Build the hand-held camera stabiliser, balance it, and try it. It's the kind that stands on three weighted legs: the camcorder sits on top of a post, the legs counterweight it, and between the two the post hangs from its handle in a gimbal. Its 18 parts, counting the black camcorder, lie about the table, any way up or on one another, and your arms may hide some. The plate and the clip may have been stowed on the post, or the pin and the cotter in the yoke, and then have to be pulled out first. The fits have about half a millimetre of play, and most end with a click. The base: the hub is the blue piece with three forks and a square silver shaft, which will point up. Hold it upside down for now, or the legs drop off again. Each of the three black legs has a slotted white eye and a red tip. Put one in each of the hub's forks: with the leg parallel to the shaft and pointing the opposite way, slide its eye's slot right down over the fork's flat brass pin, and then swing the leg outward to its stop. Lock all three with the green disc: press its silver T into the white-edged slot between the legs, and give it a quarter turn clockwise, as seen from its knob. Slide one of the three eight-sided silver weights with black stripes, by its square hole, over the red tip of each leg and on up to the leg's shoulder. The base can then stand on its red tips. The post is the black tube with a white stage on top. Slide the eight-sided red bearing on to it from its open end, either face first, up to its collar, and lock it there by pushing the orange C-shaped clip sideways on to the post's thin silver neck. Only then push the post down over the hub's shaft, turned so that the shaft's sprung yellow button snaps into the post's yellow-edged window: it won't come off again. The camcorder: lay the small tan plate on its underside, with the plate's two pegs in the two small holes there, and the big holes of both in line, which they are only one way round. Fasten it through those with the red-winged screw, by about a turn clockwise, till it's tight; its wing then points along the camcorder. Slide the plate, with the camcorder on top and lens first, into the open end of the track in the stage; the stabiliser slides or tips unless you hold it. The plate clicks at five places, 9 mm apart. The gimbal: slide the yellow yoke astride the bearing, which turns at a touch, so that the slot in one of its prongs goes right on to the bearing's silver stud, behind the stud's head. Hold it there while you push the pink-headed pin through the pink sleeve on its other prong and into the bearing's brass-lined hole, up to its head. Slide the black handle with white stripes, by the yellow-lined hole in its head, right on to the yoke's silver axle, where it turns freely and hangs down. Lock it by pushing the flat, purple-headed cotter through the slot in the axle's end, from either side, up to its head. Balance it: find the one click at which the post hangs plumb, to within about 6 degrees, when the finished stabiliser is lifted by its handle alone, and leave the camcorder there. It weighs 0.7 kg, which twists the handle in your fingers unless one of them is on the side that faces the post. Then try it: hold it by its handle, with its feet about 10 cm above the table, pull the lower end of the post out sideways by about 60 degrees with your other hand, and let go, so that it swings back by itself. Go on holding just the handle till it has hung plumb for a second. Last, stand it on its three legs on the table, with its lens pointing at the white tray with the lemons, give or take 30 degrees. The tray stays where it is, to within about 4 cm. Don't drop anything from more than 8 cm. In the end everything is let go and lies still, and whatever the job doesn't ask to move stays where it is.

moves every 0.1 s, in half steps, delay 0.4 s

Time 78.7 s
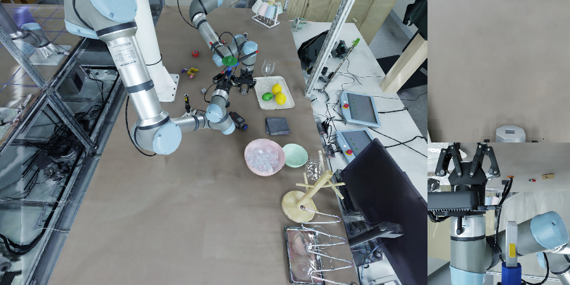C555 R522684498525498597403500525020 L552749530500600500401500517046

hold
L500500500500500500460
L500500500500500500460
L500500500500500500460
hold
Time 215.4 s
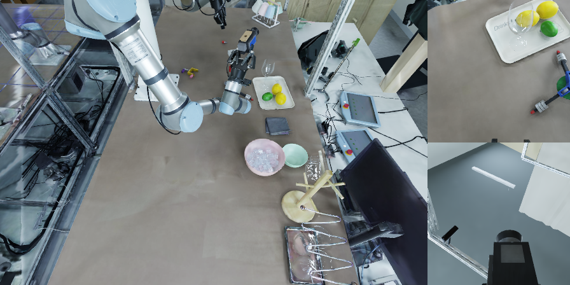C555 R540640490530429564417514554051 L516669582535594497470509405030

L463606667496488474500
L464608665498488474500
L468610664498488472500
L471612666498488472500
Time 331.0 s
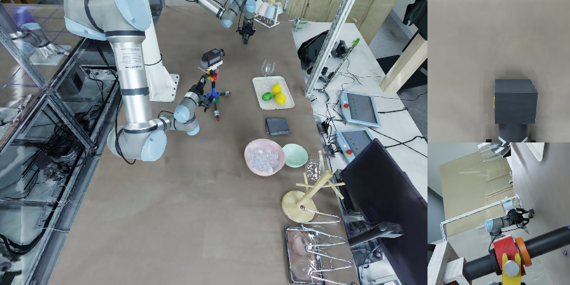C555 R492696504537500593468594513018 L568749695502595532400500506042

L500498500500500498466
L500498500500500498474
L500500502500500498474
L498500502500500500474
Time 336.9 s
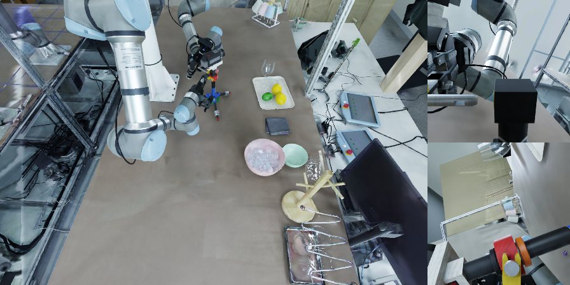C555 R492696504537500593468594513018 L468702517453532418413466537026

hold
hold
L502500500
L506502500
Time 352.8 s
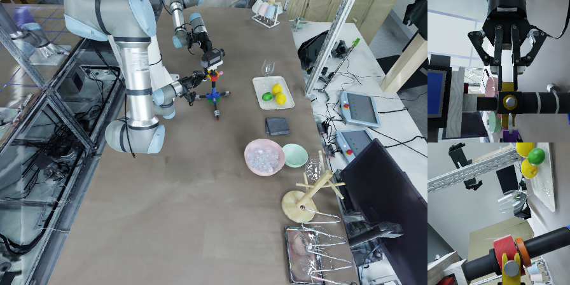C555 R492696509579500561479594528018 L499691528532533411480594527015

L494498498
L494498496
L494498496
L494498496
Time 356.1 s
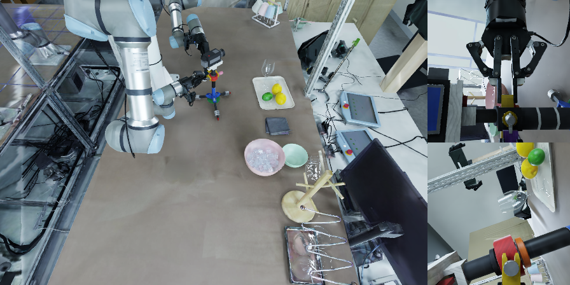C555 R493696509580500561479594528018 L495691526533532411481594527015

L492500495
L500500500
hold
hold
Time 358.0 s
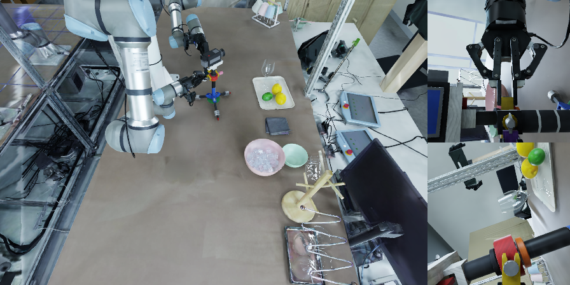C555 R493696509580499561479594528018 L495691525533532411481594527015

L494498494
L494498496
L496498496
L496498496
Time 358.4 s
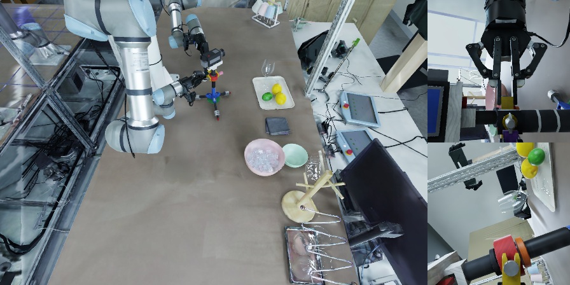C555 R493696509579500561479594528018 L495691525533532411481594527015

L496498496
L494498496
L494498496
L492496497
L490494497
L490494497
L492494497
L494494498
L494496498
L494496498
L496496498
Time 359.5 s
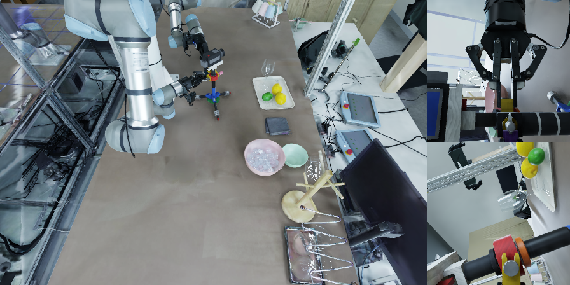C555 R492696509579500561479594528018 L494691525533533411481594528015

L496498498
hold
hold
hold
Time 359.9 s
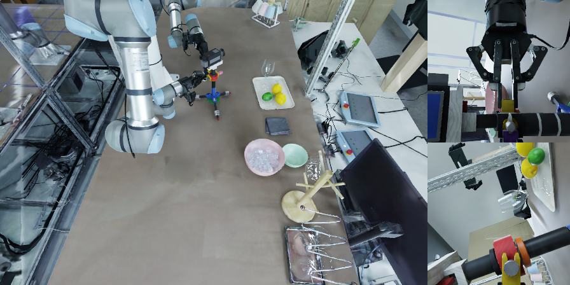C555 R492696509579499561479594528018 L494691525533533411481594528015

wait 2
L500500500500500500514
L500500500500500500514
L500500500500500500514
L500500500500500500514
L500500500500500500514
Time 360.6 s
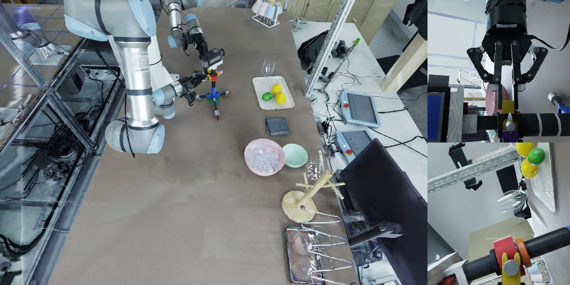C555 R492696509579499561479594528018 L493691525533533411481594527015

hold
hold
hold
hold
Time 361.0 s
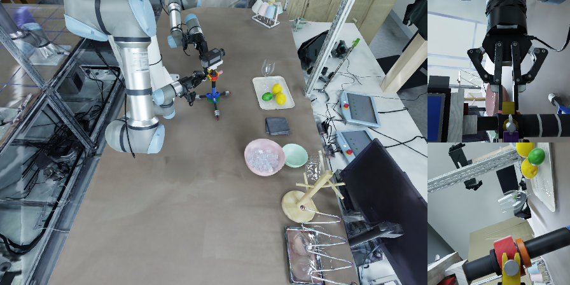C555 R492696509580499561479594528018 L493691525533533411481594527029

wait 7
L493492518
L484486539
L474474566500500502509
L465468586498500502509
R500500498498494498490 L462468593499502512509
R500502496496486496490 L462472593497502520509
R500502494492476493490 L468486570497504540506
R497504492489466491490 L475502548495506554500
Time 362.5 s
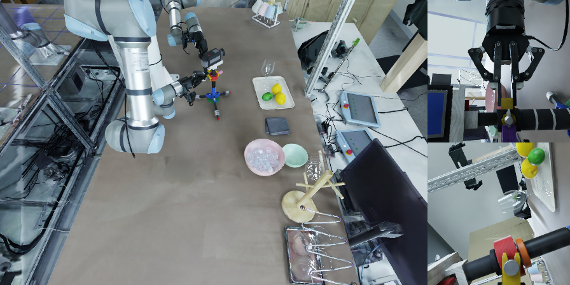C555 R492696509579499561479594528018 L492689530533533411480594528029

R497504488487460489490 L492528507495510578500
R497504486487456487490 L504550472494512599500
R497504486487454487490 L513566449493514615500
R497504484487454485490 L520572435494514625500
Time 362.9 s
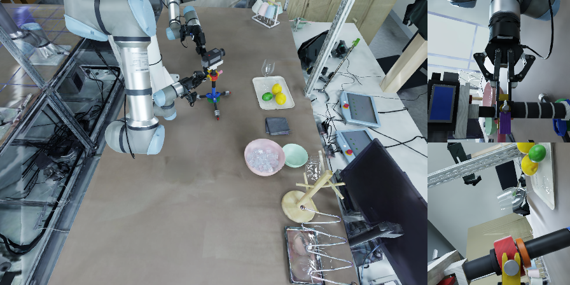C555 R493696508575499566479595524018 L488687540528535411471592527038

R497504484487454485490 L520572437494514631500
R497504484487454483490 L518570443495516633500
R499504484489458485490 L515566451494516631500
R499504484491462485490 L513564459494516629500
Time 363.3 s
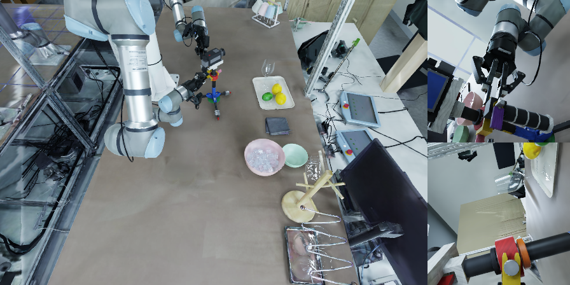C555 R492697507562500579481597515018 L488693537507540409437573527038

R499502488493472490490 L510554469495516617500
R499502492497482492490 L507546478497514602500
R500500496498490496490 L503532488499512572500
L502518494499508546500
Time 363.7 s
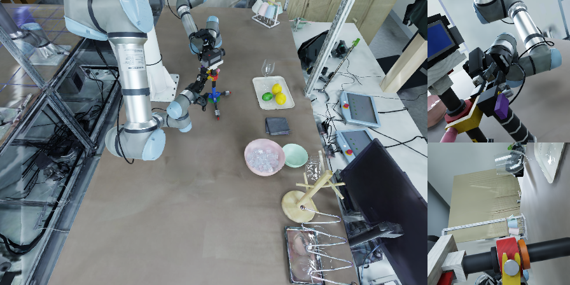C555 R492698505546501589485599507018 L490702529481533408409530529038

L500508496500504526500
L500502498499502514500
L500500498500502506500
hold
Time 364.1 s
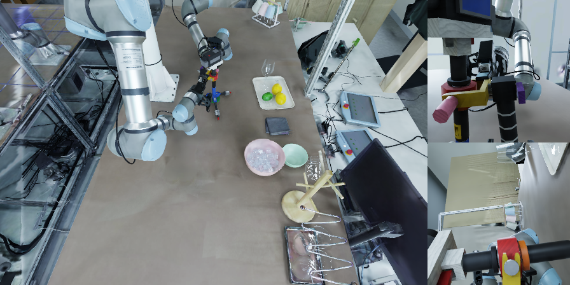C555 R492698505540501592488599504018 L491708527465521409406494534038

hold
hold
hold
hold
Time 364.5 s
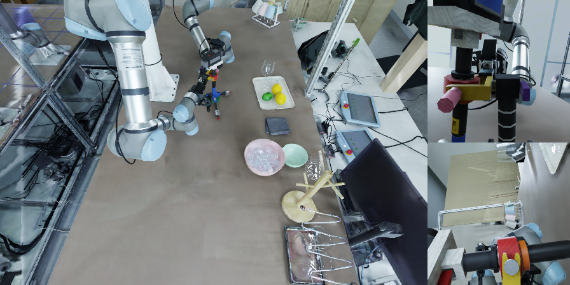C555 R492698505539501592488599504018 L491708527463519409407488535038

hold
hold
hold
hold
hold
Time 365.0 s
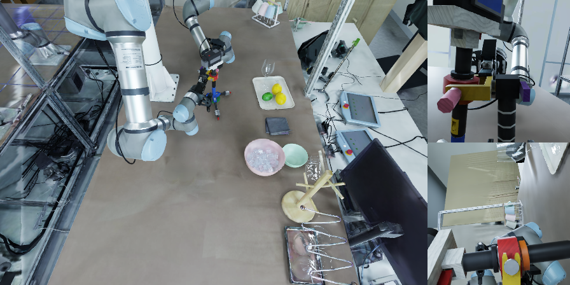C555 R492698505539501592488599504018 L491708526463519409407488535038

hold
hold
hold
hold
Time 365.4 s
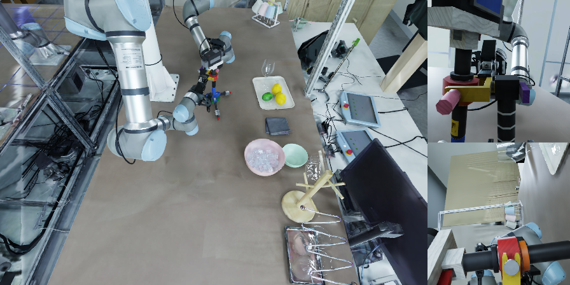C555 R492698505539501592488599504018 L491708527463519409407489535038

L491500479
L483500457
L476500437
L471500424498500500500
L471502426
L473504430
L474506436
L476508441
L481506455
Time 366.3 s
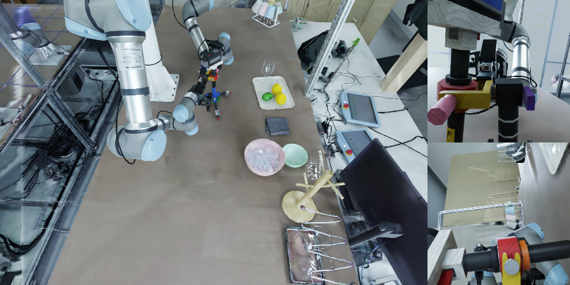C555 R492698505539501592488599504018 L489708520463519409407489535038

L488504471
L491502483
L495502490
L495500492
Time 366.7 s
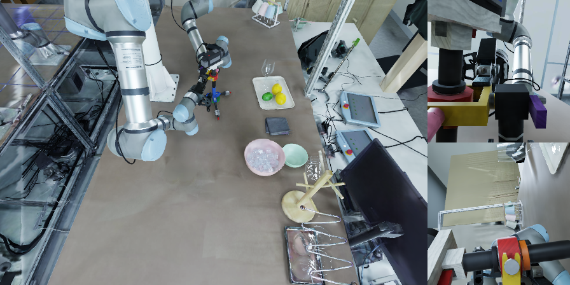C555 R492698505539501592488599504018 L486709512463518409407489535038

L498500494
L498500496
hold
hold
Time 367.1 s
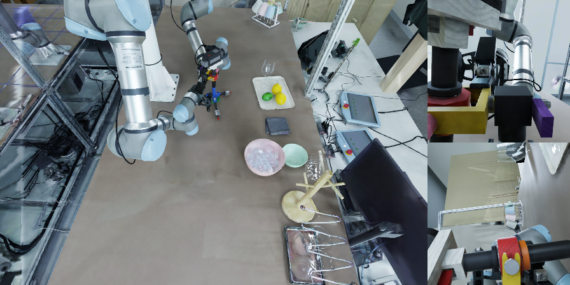C555 R492698505539501592488599504018 L485709511463518409407489535038

hold
hold
hold
L500500500500500500462
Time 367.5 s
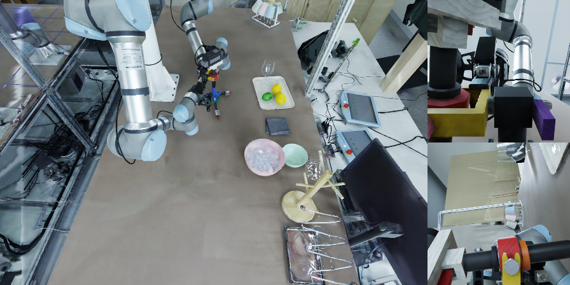C555 R492698505539501592488599504018 L485709510463518409407489535038

L500500500500500500462
L500500500500500500462
hold
L500500500500500500469
L500500500500500500474
L500500500500500500474
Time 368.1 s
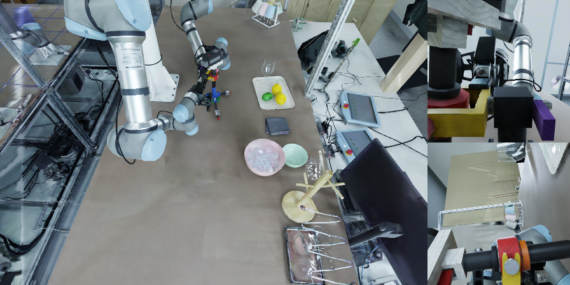C555 R492698505539501592488599504018 L485709510463518409407489535031

L500500500500500500474
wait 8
R500500500500500500518
R500500500500500500518
R500500500500500500518
R500500500500500500518
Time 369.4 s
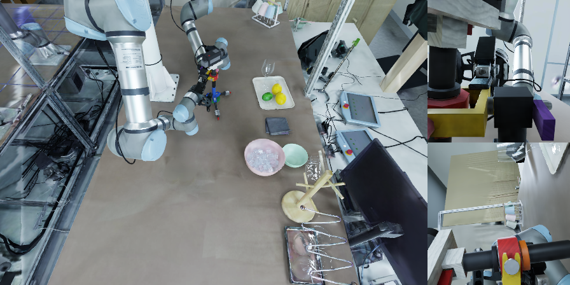C555 R492698505539501592488599504018 L485709510463518409407489535027

R500500500500500500514
hold
hold
hold
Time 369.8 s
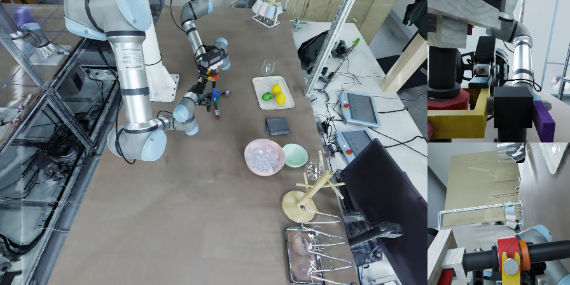C555 R492698505539501592488599504036 L485709510463518409407489535027

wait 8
R486500467
R472500436
R458498405
R449496387
R458496409 L500488500
R470496436 L500476500
R484498463 L500460500
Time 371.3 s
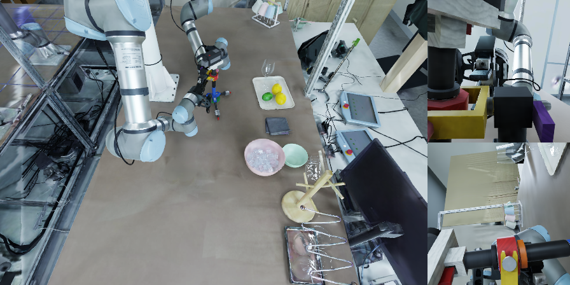C555 R490698500539501592488599504036 L485709510463518409407489535027

R491498483 L500450502
R495498492 L502438502
L504430502
R502500506 L504442502
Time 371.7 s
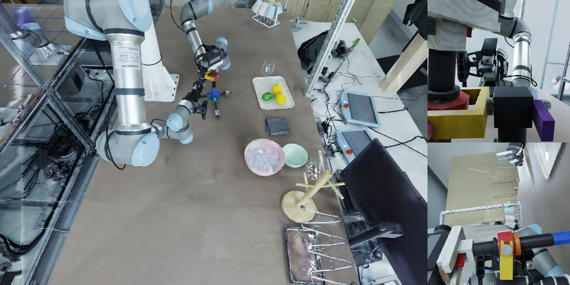C555 R486698489539501592488599504036 L485708510463519409407488535027

R503500508 L504458502
R503500508 L504474502
R503500508 L502484502
R502502506 L502490502
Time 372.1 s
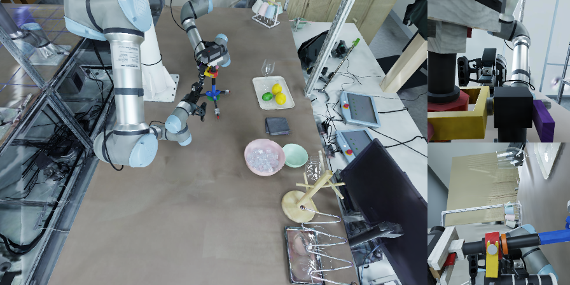C555 R485698487539501592488599504036 L485701510463519409407488535027

R502504502 L502494500
hold
hold
hold
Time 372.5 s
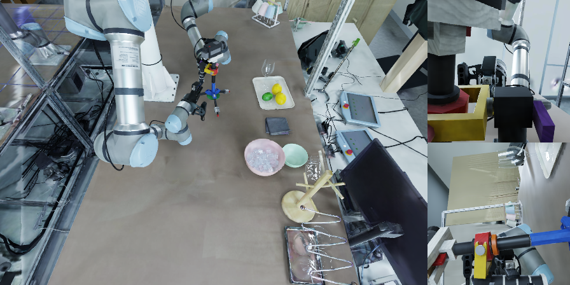C555 R485697488539501592488599505036 L485698510463519409407488535027

hold
hold
hold
hold
